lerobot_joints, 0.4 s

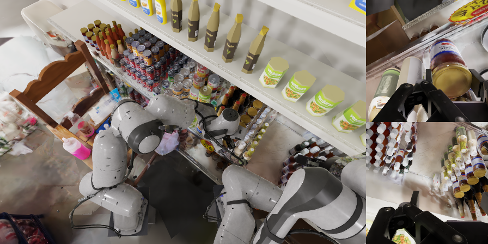R joints -33 -90 -15 -138 -11 76 -22, 38 -431 664, 42 -22 -88, 38 93 -5, 89. L joints -25 29 -36 -118 25 149 -6, 300 -271 225, 3 -17 -99, 95 32 -3, 57. Camera -127 13 1275, 48 -3 -88, -4 -100 1
{"right_j1.pos": -33.0, "right_j2.pos": -89.9, "right_j3.pos": -14.5, "right_j4.pos": -137.6, "right_j5.pos": -10.6, "right_j6.pos": 76.4, "right_j7.pos": -21.6, "right_grip.pos": 100, "left_j1.pos": -24.7, "left_j2.pos": 28.9, "left_j3.pos": -35.9, "left_j4.pos": -118.3, "left_j5.pos": 24.7, "left_j6.pos": 148.9, "left_j7.pos": -6.4, "left_grip.pos": 64}

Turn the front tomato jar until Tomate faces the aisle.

{"right_j1.pos": -33.0, "right_j2.pos": -89.9, "right_j3.pos": -14.5, "right_j4.pos": -137.6, "right_j5.pos": -10.6, "right_j6.pos": 76.4, "right_j7.pos": -21.6, "right_grip.pos": 100, "left_j1.pos": -35.7, "left_j2.pos": 25.1, "left_j3.pos": -25.7, "left_j4.pos": -117.4, "left_j5.pos": 24.0, "left_j6.pos": 145.7, "left_j7.pos": -40.4, "left_grip.pos": 19}
